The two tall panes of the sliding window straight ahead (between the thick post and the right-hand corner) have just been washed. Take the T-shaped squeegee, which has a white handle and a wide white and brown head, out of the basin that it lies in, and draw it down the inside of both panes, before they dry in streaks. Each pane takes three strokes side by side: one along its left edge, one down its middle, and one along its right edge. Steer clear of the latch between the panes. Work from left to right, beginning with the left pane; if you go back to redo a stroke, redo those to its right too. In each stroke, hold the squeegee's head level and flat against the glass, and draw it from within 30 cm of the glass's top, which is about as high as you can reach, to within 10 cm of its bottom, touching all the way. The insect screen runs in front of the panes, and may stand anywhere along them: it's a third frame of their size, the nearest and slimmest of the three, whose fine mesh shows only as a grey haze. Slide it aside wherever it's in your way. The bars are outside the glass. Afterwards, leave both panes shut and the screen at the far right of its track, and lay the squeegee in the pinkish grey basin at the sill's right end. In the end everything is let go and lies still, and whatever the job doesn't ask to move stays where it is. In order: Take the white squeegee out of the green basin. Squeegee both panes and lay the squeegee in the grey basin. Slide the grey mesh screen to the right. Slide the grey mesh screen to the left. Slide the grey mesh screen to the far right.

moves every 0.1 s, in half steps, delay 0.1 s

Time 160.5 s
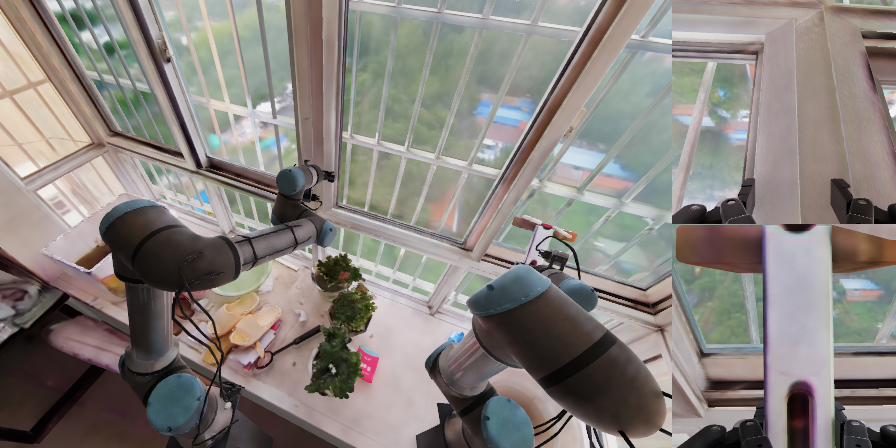C547 R673703383530566569592500460051 L496669470529550581406500534064

R497542499
R497542497
R497546497498498501490
R497548497
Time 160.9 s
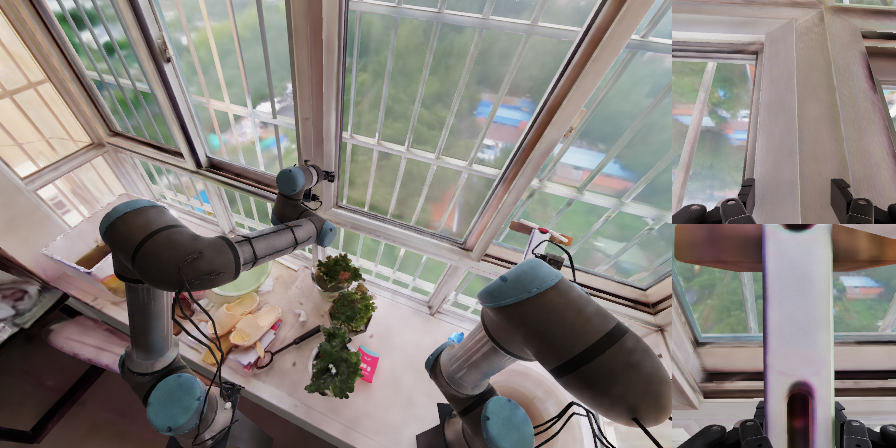C547 R673708383530566569592500460051 L496669470529550581406500534064

R497550497496498501490
R499550496
R499550496
R499550496
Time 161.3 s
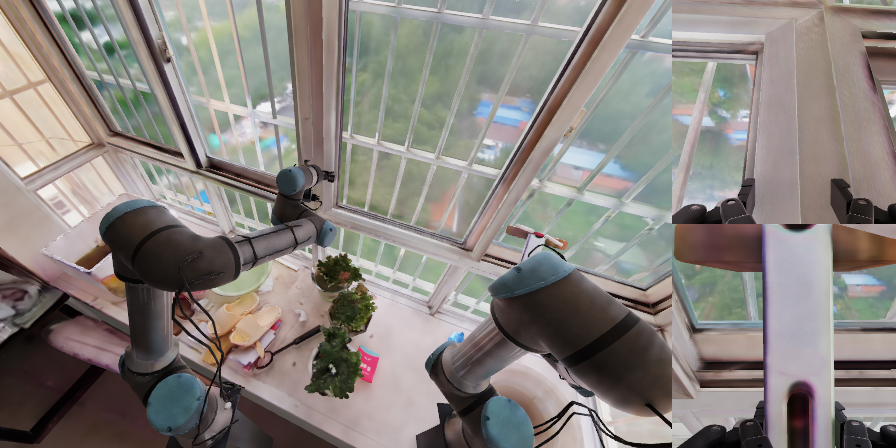C547 R673713383529567568592500460051 L496669470529550581406500534064

R499542498
R499542498498500501490
R499542498
R497546497496500501490
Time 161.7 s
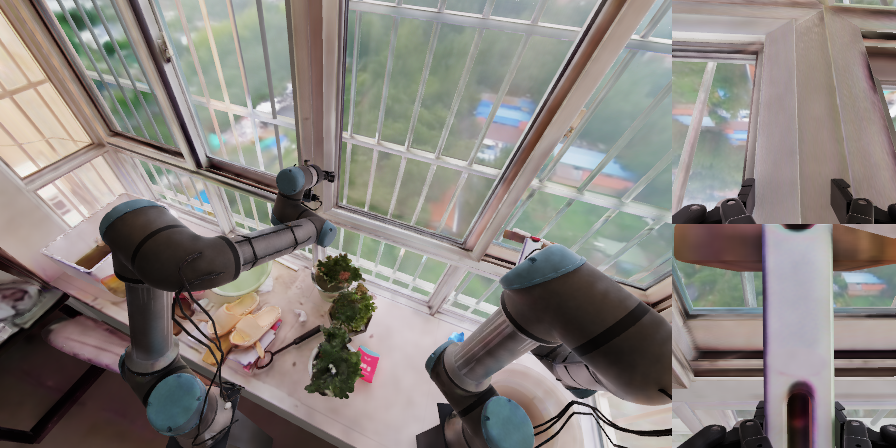C547 R673718383529568568592500460051 L496669470529550581406500534064

R497548497
R497550497
R497550497
R497550497496500501490
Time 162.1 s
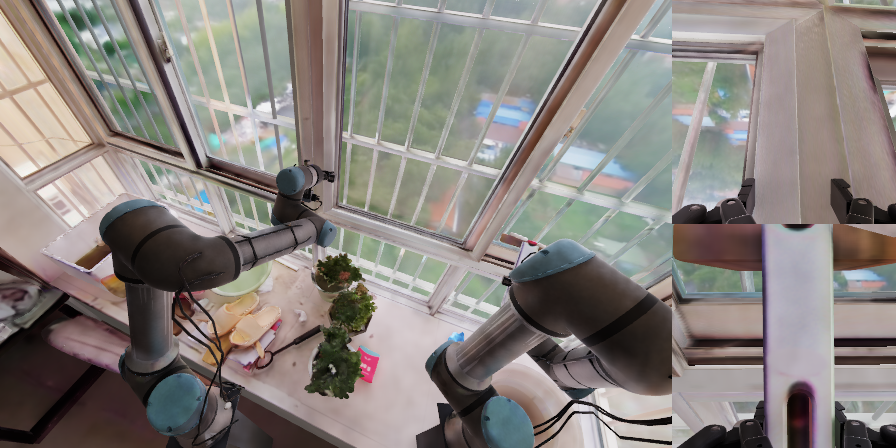C547 R673724383529569567592500460051 L496669470529550581406500534064

R497550497
R497540497
R498484488
R499426479501500497490
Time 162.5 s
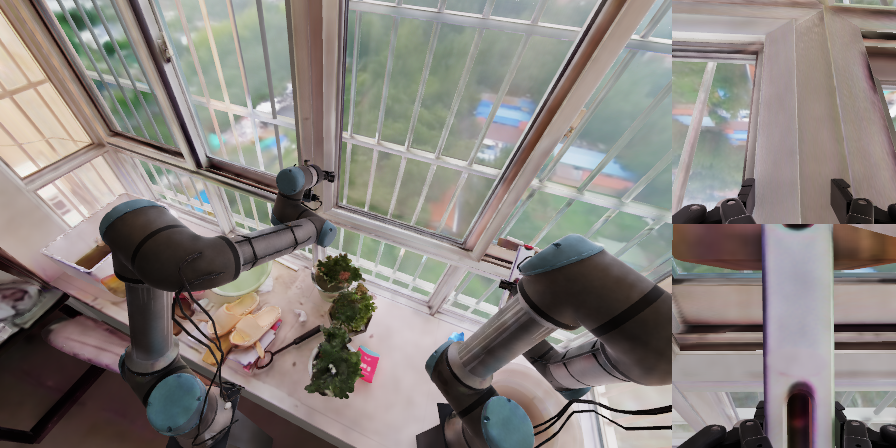C547 R673729382528570566592500460051 L496669470529550581406500534064

R507376470
R514340466505500496490
R520324466508500497490
R519360475506500498490
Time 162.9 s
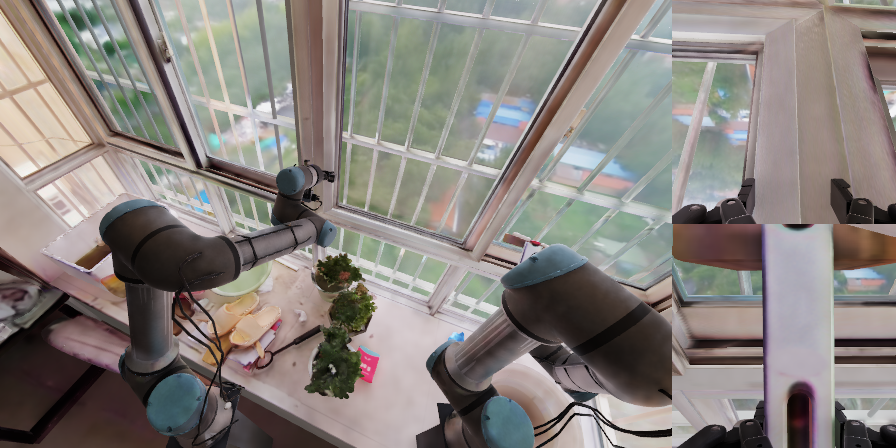C547 R674714379529569567592500460051 L496669470529550581406500534064

R522356478506500498490
R525352481505500496490
R530336484505500496490
R533322485507500496490
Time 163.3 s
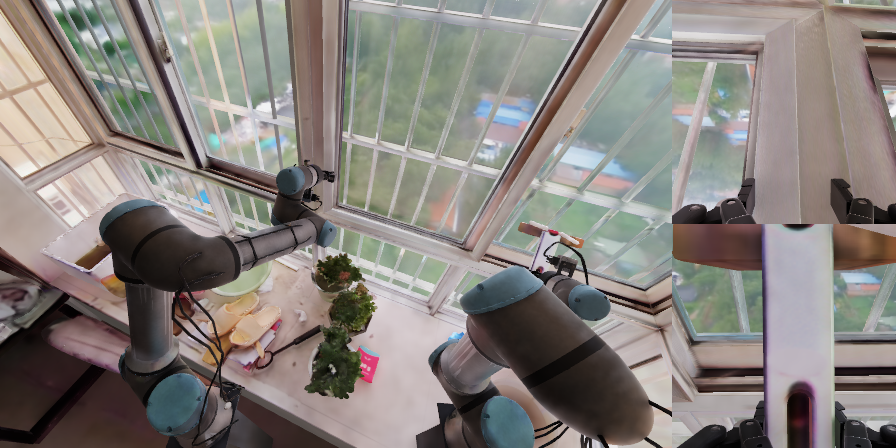C547 R677696377530567568592500460051 L496669470529550581406500534064

R526360489
R526356489
R528352489506500498490
R532336487
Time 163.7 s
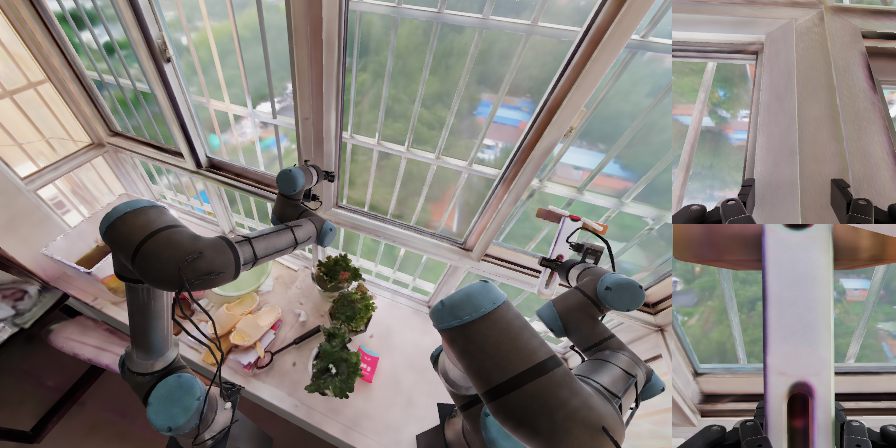C547 R681676375530565570592500460051 L496669470529550581406500534064

R535322486506500498490
R528360489
R528356489505500496490
R528352489505500496490
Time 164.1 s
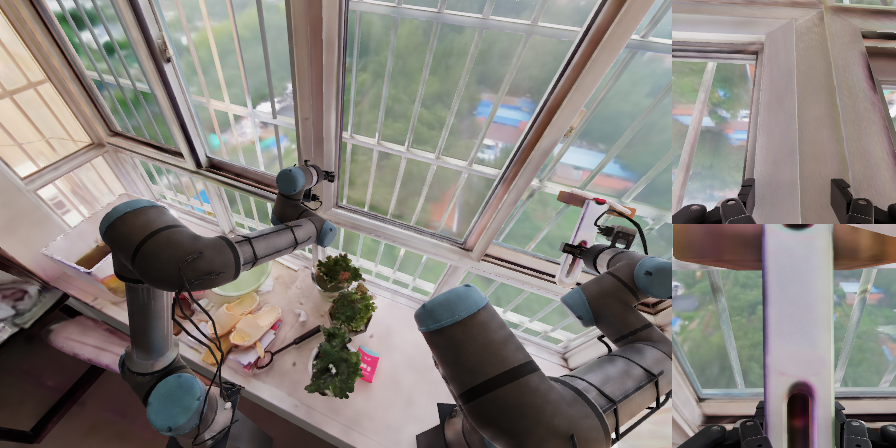C547 R685659374531564571592500460051 L496669470529550581406500534064

R532336489505500496490
R536322488507500496490
R527360491
R528356491506500498490
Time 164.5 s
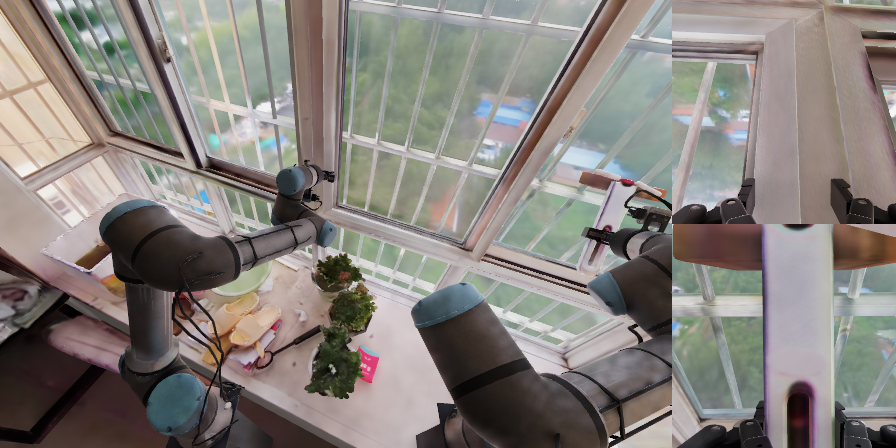C547 R689640373532562572592500460051 L496669470529550581406500534064

R528352489506500498490
R534338489
R536326488506498498490
R538318487505498496490
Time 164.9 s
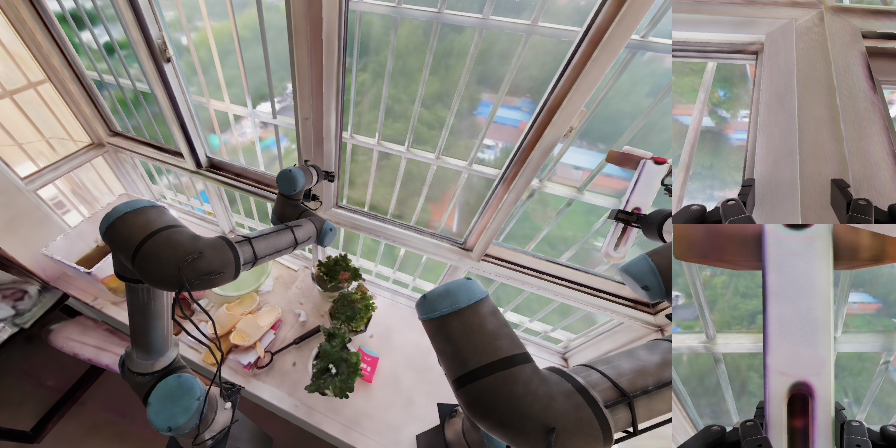C547 R693622372532560573592500460051 L496669470529550581406500534064

R528360491
R528358491505500496490
R530354490505500496490
R534338489506500498490
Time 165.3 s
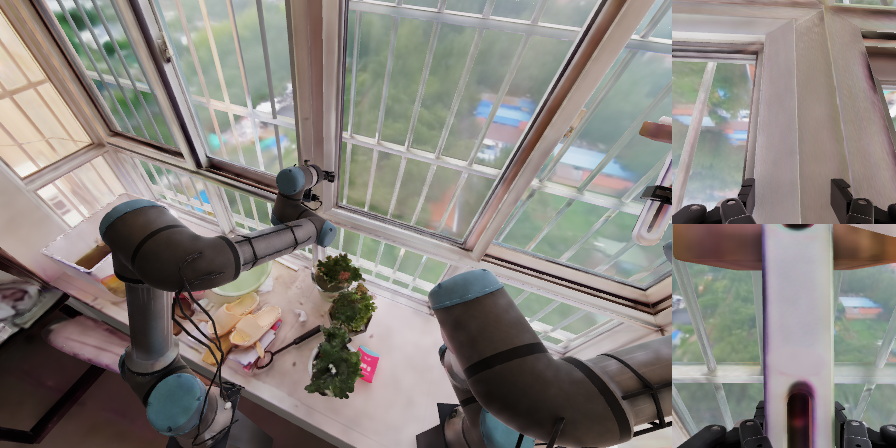C547 R696604371532558575592500460051 L496669470529550581406500534064

R536324488506500498490
R528362491
R530360494506500498490
R533356497
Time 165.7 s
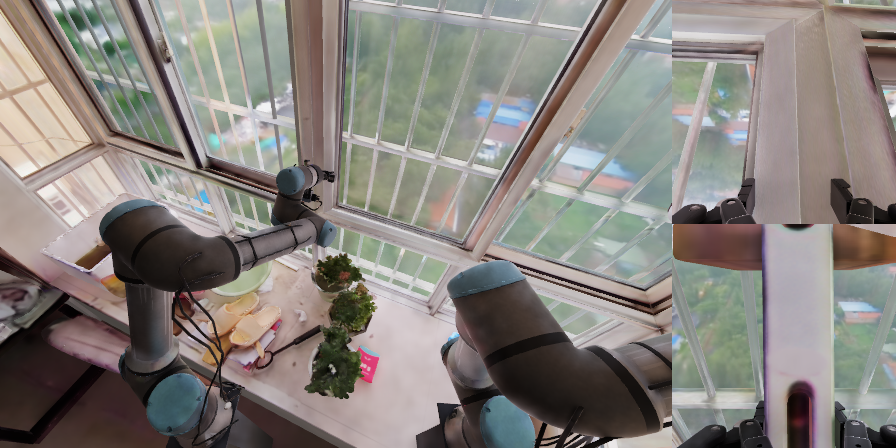C547 R701585370533556576592500460051 L496669470529550581406500534064

R542340507505500496490
R549326515505500496490
R539364515
R527406512
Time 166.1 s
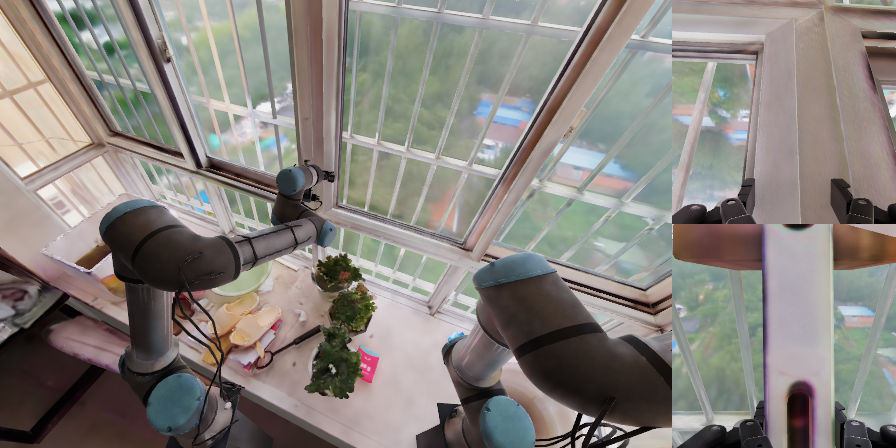C547 R706565371534554577592500460051 L496669470529550581406500534064

R513448508
R506474504
R503488501
R500494500
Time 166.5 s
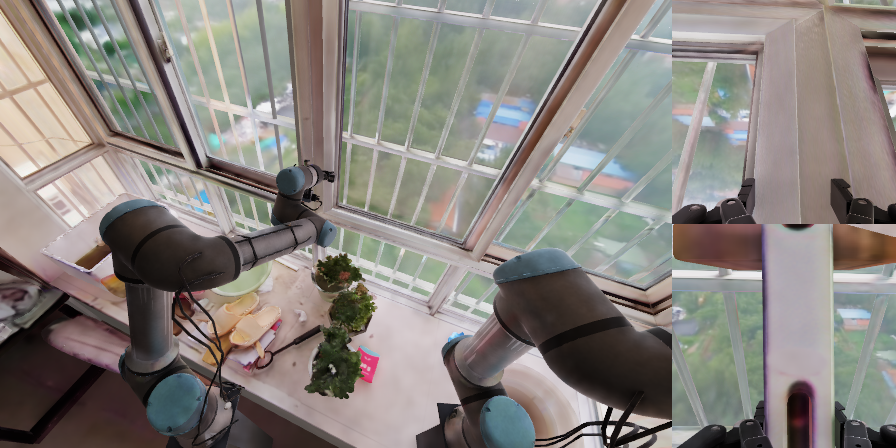C547 R708559372534554577592500460051 L496669470529550581406500534064

hold
hold
hold
hold
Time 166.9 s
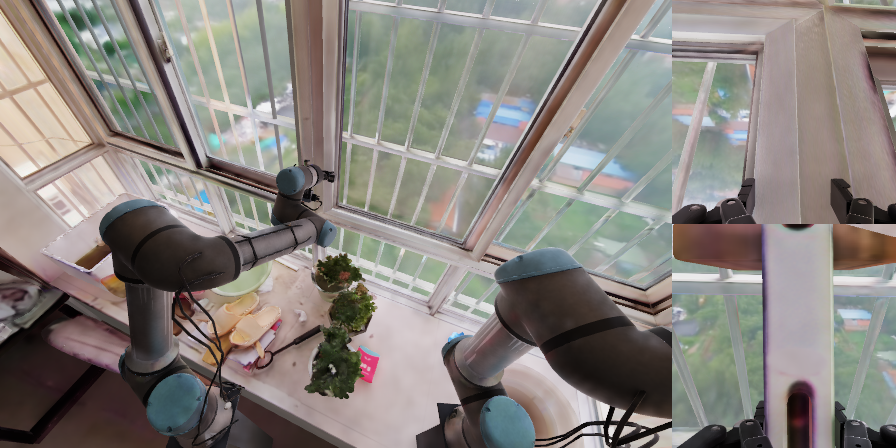C547 R708559372533554577592500460051 L496669470529550581406500534064

hold
R503502503493500504490
R505500509484500508490
R503512508484500508490
R503524508485500507490
R499536504489500504490
R498542501492500503490
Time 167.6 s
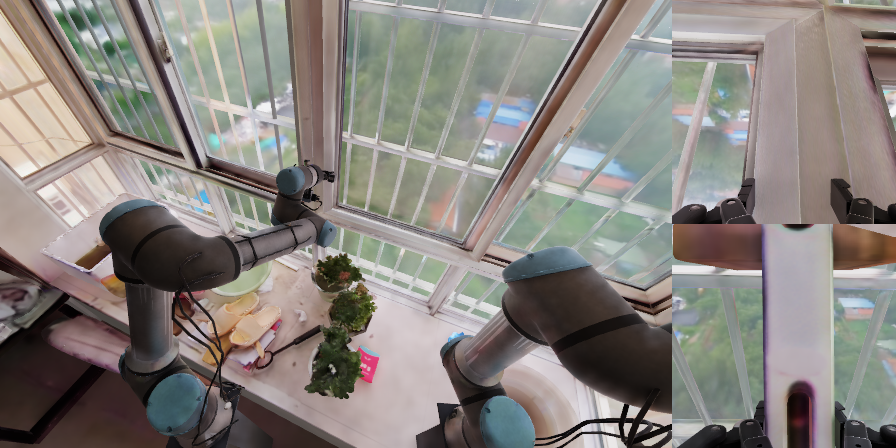C547 R708561373532560574592500460051 L496669470529550581406500534064

R500548500494500502490
R497548499
R497548497496500501490
R497550497
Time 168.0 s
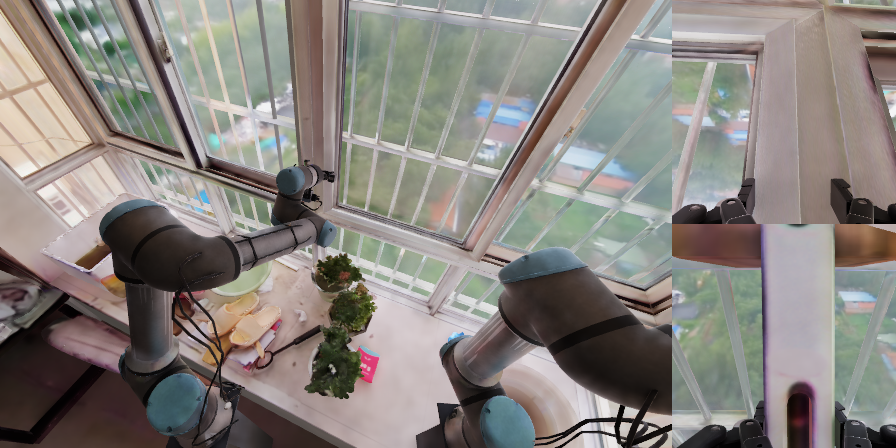C547 R708566372531561572592500460051 L496669470529550581406500534064

R497540497
R497540499496500501490
R497540499
R497542499
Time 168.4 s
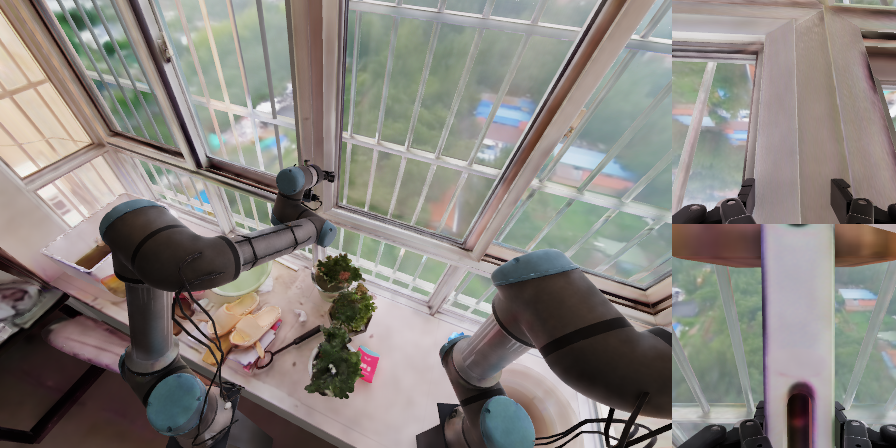C547 R708571372531562572592500460051 L496669470529550581406500534064

R497546499496500501490
R497548499
R497548499496500501490
R497548497
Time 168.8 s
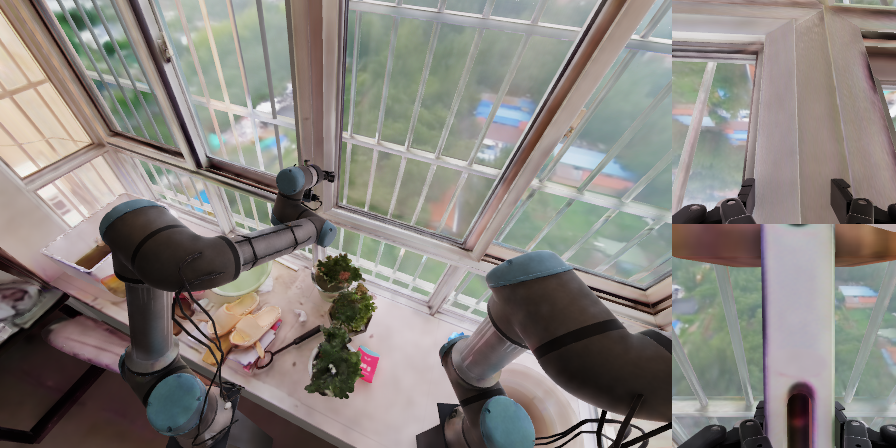C547 R708577372531563571592500460051 L496669470529550581406500534064

R495548497496500501490
R496540499
R497540499
R497540499496500501490
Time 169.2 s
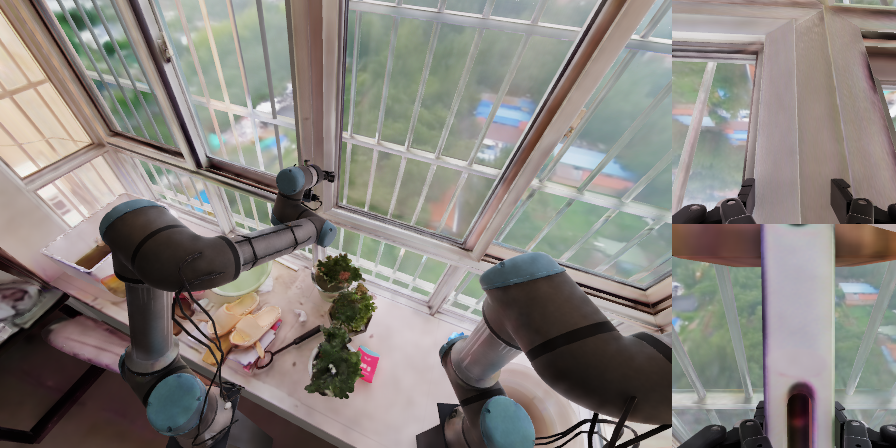C547 R708582371530565570592500460051 L496669470529550581406500534064

R497544499
R497546499
R497548499496500501490
R497548499
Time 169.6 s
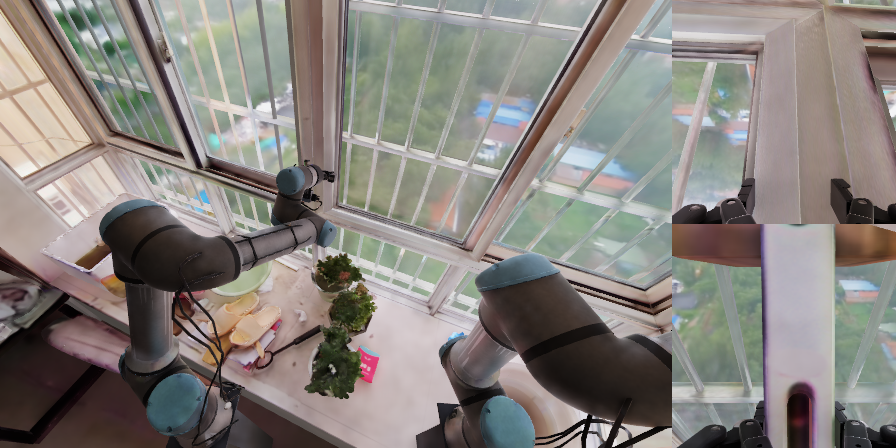C547 R708589371530566569592500460051 L496669470529550581406500534064

R497548499
R497548499496500501490
R497538499
R497540499
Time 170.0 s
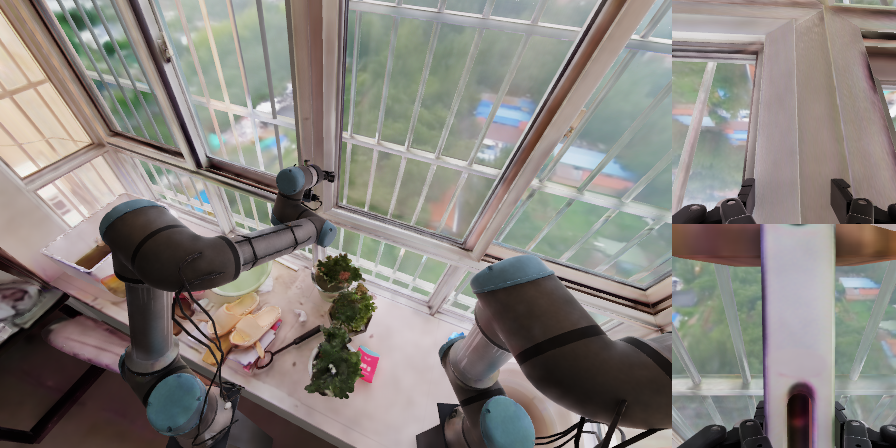C547 R707594371530567568592500460051 L496669470529550581406500534064

R498540501
R498544501498498501490
R498546501
R497548499496498501490
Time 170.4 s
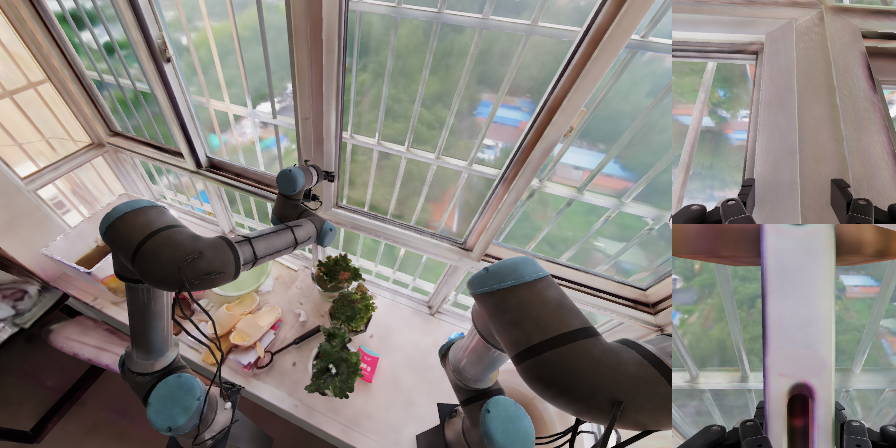C547 R707599371529567568592501460051 L496669470529550581406500534064

R497548499
R497548499
R497548499
R497538499
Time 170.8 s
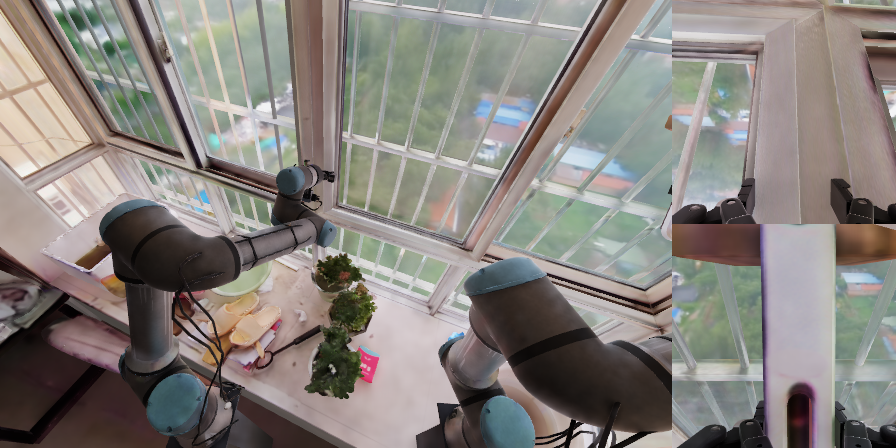C547 R707605370528568567592501461051 L496669470529550581406500534064

R497540499497500499490
R498540501
R498544501496500499490
R498546501
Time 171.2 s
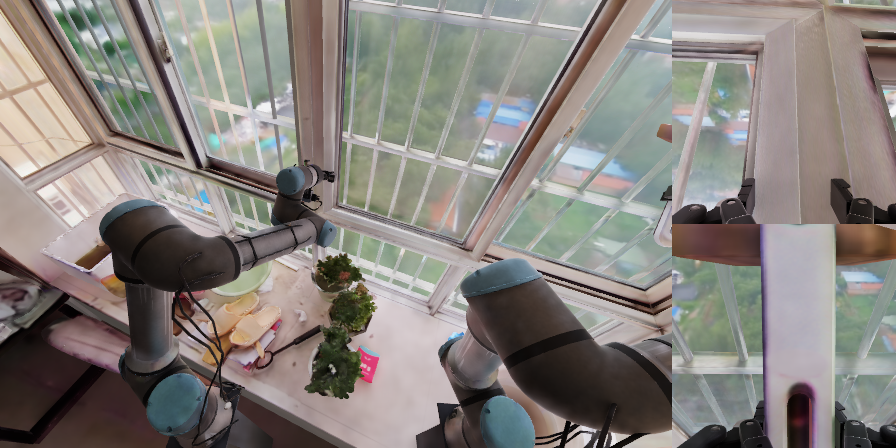C547 R707609370529569567592500461051 L496669470529550581406500534064

R497548499
R497548499
R497548499498500501490
R497548499
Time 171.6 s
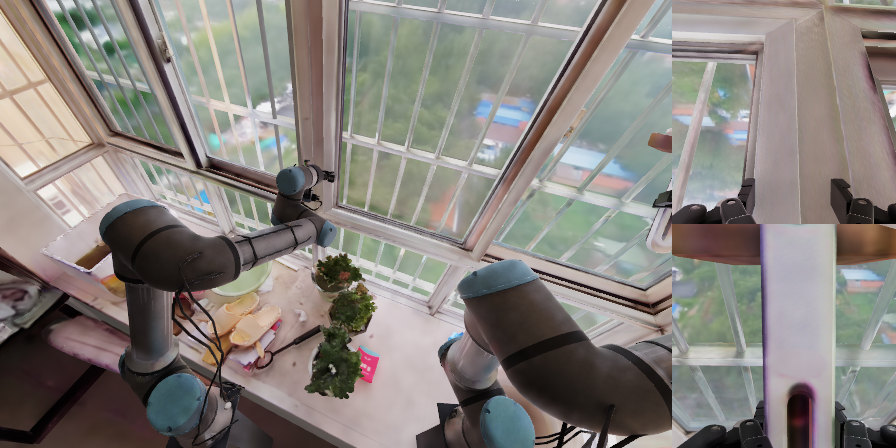C547 R707615370529569566592500461051 L496669470529550581406500534064

R498538501
R498540501498500501490
R498540501
R498544501496500501490
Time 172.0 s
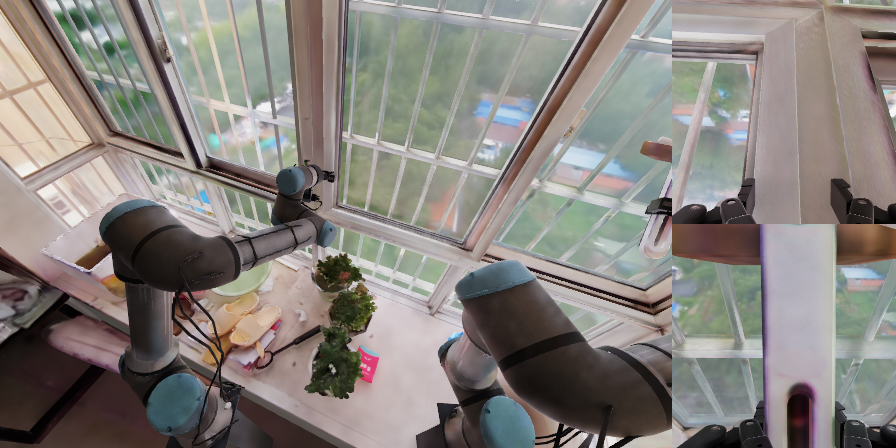C547 R707621370528570566592500460051 L496669470529550581406500534064

R497546499
R497548499
R497548499
R497548499
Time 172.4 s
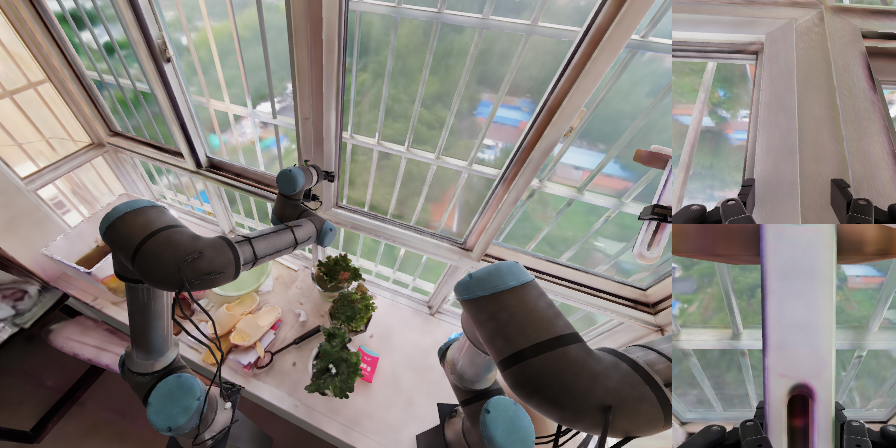C547 R707626370528571565592500460051 L496669470529550581406500534064

R498548501496500501490
R498538501
R498538501
R498540501
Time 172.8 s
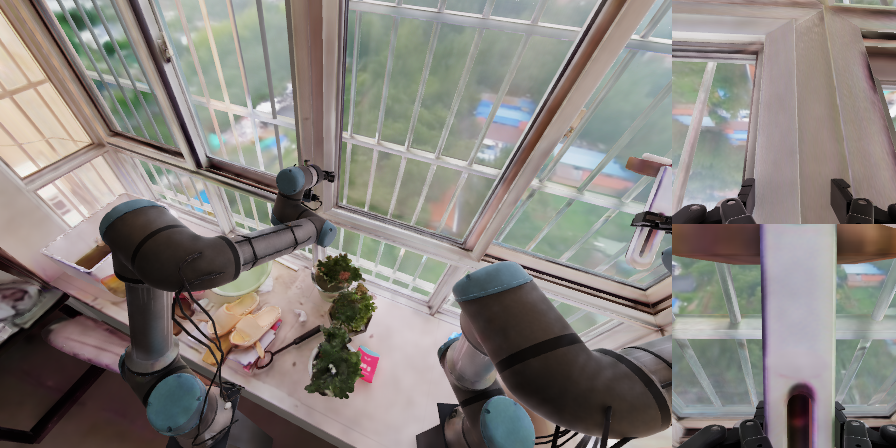C547 R707631370528572564592500460051 L496669470529550581406500534064

R500544500
R499548498
R497548499498500501490
R497548499
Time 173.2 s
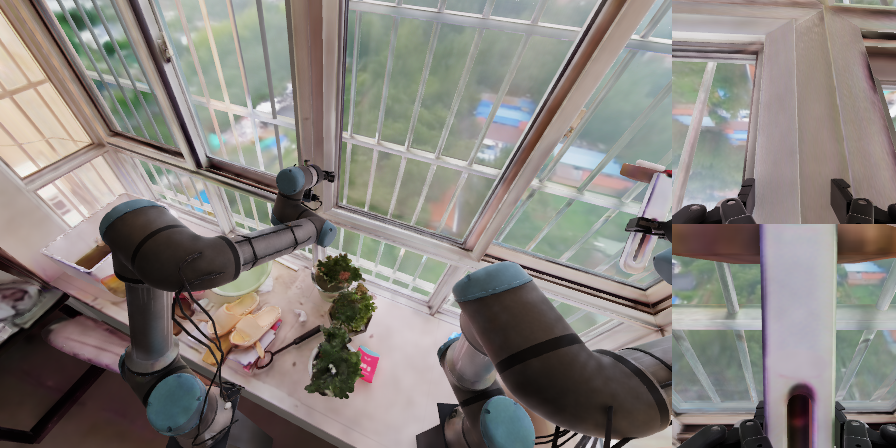C547 R707637369527572564592500460051 L496669470529550581406500534064

R497550499
R497550499496500501490
R498540501
R498538501
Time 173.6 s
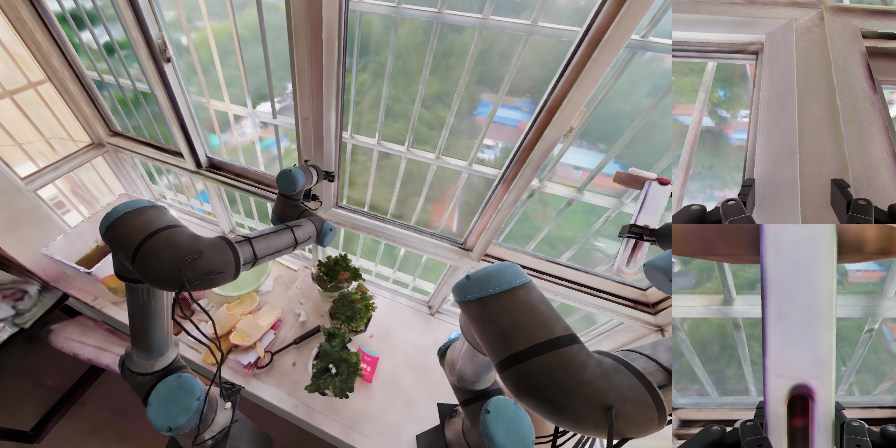C547 R706643369527573563592500460051 L496669470529550581406500534064

R500540500
R500544500
R500548500
R500550500496500501490
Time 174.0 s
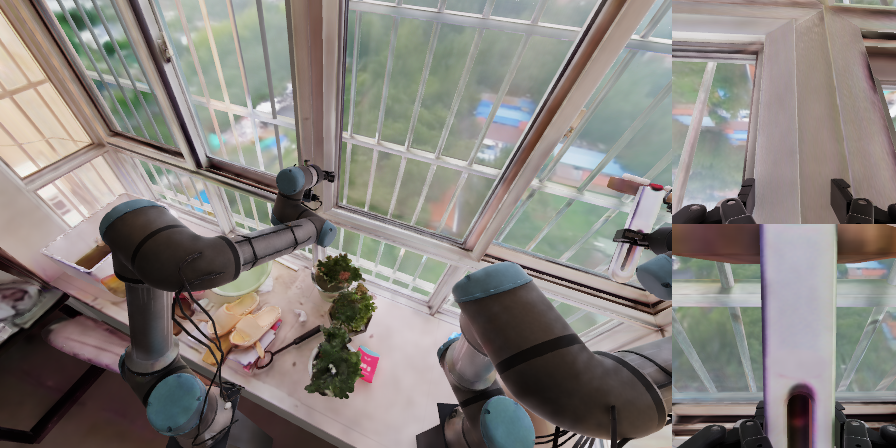C547 R706648369527573563592500460051 L496669470529550581406500534064

R500552500
R500552500
R500552500
R500542500
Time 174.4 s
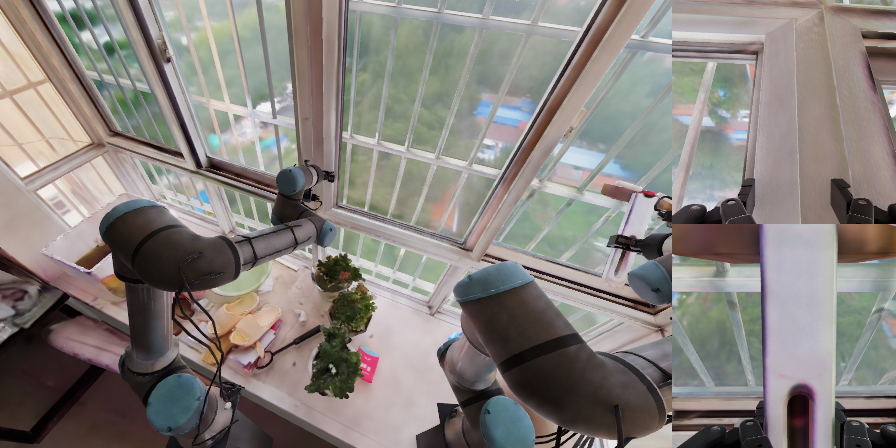C547 R706653369527574562592500460051 L496669470529550581406500534064

R498542501
R497542499498500501490
R497544499
R499548498496500501490
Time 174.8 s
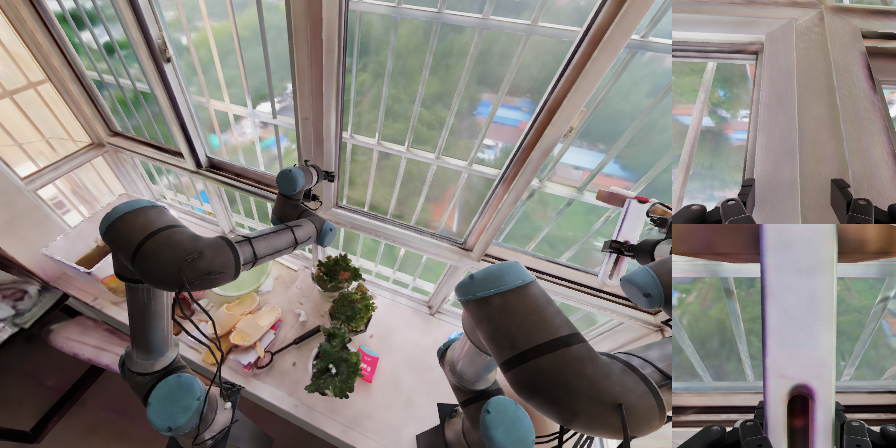C547 R706658369527574561592500460051 L496669470529550581406500534064

R500550500
R500550500
R500550500
R498552501496500501490
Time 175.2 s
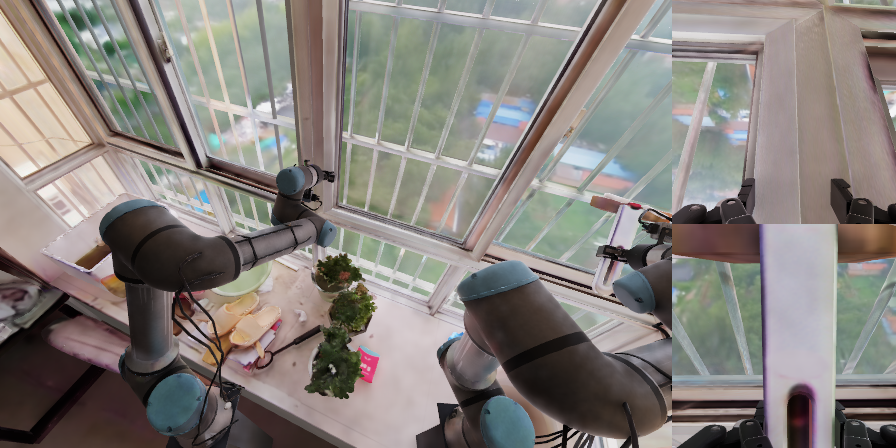C547 R706664368527575560592500460051 L496669470529550581406500534064

R498542501
R498542501
R498542501
R500544500
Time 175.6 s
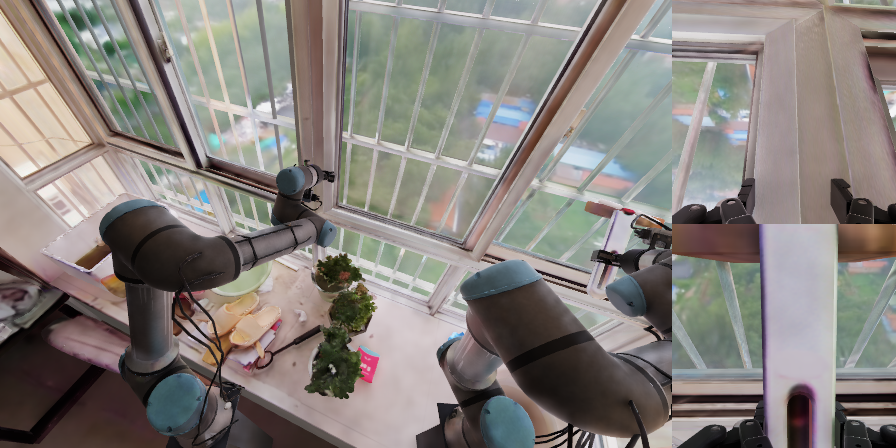C547 R706670368526576560592500460051 L496669470529550581406500534064

R500548500496500501490
R499550498
R499550498
R497552499
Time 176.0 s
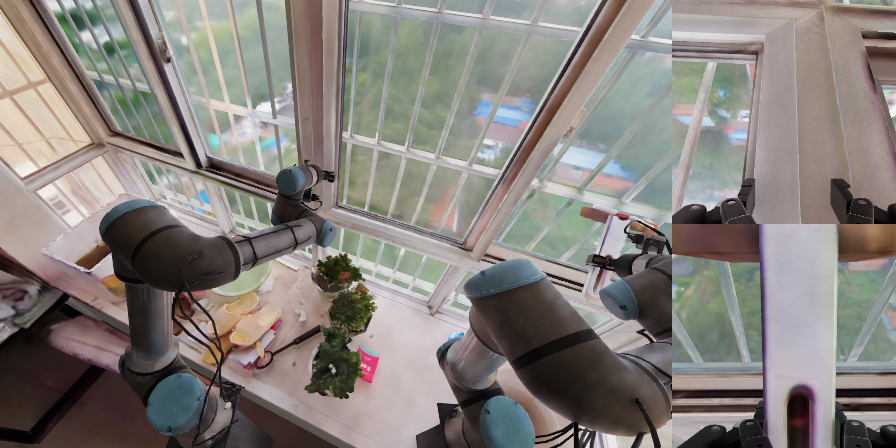C547 R706675368526577559592500460051 L496669470529550581406500534064

R498552501
R498542501
R498542501498500501490
R500542500
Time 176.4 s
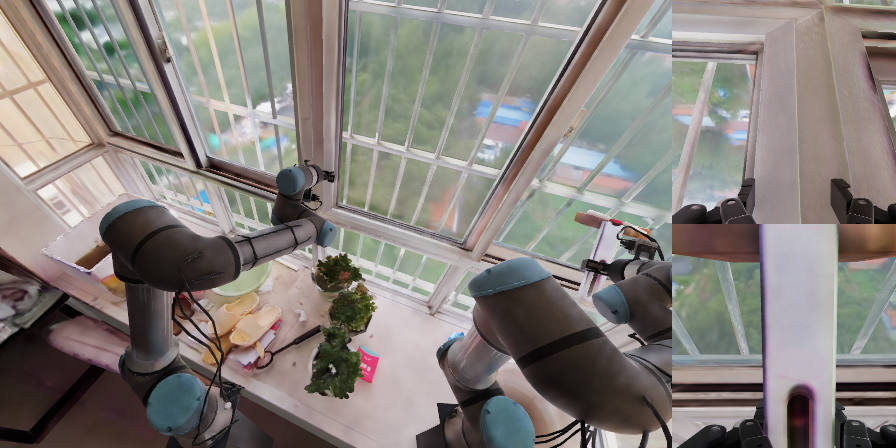C547 R706681368526577558592499460051 L496669470529550581406500534064

R500544500497500503490
R500548500
R500550500
R498550501
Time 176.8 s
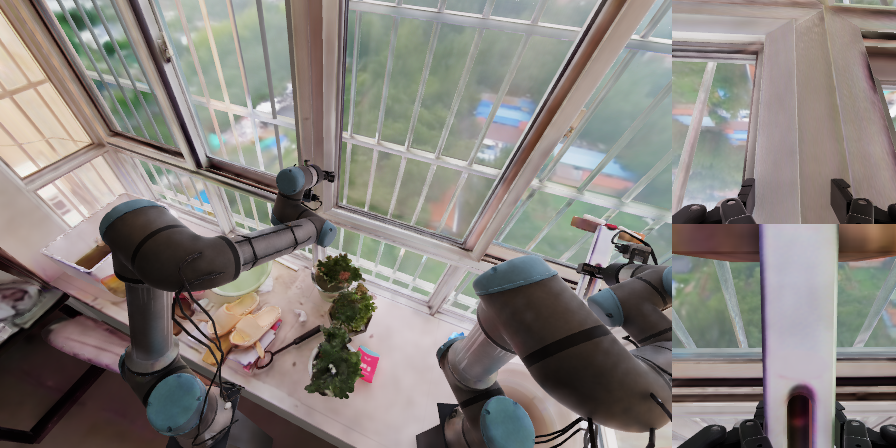C547 R706686368525578558592500460051 L496669470529550581406500534064

R498552501496500501490
R497552499
R498542501
R499542498
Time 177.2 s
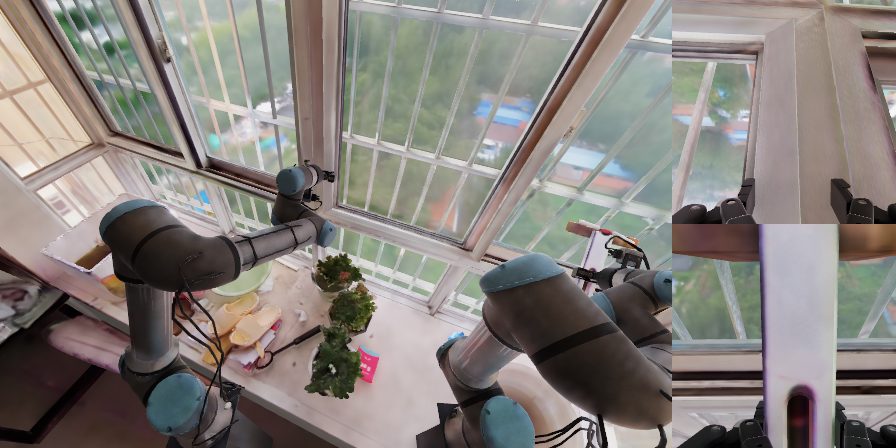C547 R706692368525578557592500460051 L496669470529550581406500534064

R500542500
R500544500496500501490
R500548500
R498550501
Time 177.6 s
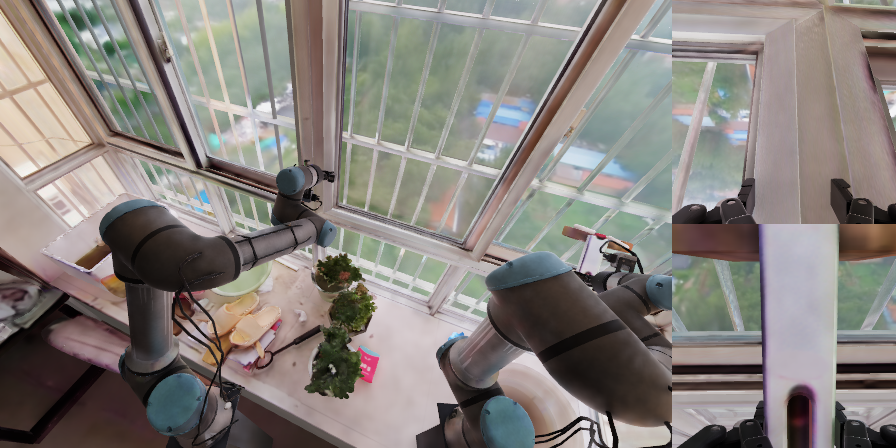C547 R706696368525579556592500460051 L496669470529550581406500534064

R497550499
R497552499
R497552499496498501490
R498542501
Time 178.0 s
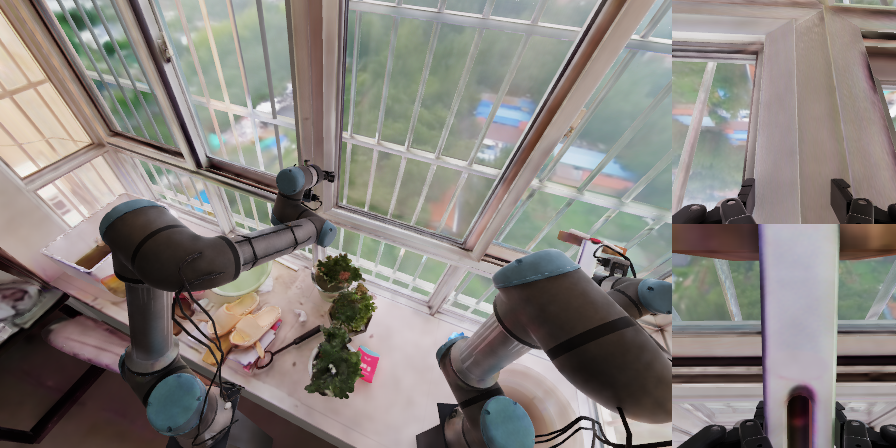C547 R706702367525579556592500460051 L496669470529550581406500534064

R500540500
R500542500
R500544500
R498548501
